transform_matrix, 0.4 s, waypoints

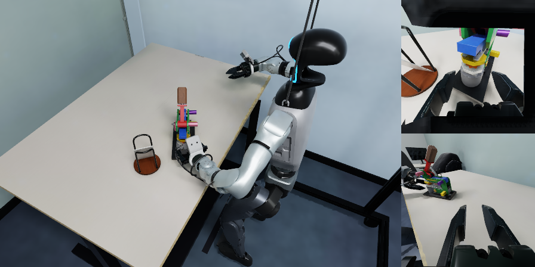R 320 -235 146, 66 73 -18, 74 -67 1, 29. L 297 158 62, 82 -51 -25, -53 -85 1, 72. Camera -94 711 843, 35 -59 -73, -86 -52 1
right matrix: 0.115 0.739 0.664 0.320 0.138 -0.674 0.726 -0.235 0.984 0.009 -0.179 0.146; gripper: 0.029
left matrix: 0.219 -0.525 0.822 0.297 -0.126 -0.851 -0.510 0.158 0.968 0.008 -0.252 0.062; gripper: 0.072

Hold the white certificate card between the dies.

right matrix: 0.116 0.739 0.664 0.320 0.137 -0.674 0.726 -0.235 0.984 0.007 -0.180 0.145; gripper: 0.028
left matrix: 0.220 -0.526 0.822 0.321 -0.129 -0.851 -0.510 0.144 0.967 0.007 -0.255 0.043; gripper: 0.074
